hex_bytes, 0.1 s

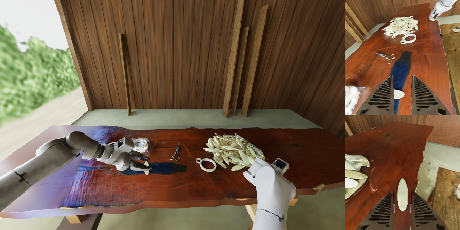R 504 618 441, 63 70 35, 48 0 -88, 44. L -124 542 508, 66 66 36, 30 20 -93, 46. Base. Camera 638, 0 46 89, 100 0 0

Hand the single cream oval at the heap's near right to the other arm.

800800800800800800AB38008008008008008009D3800800800
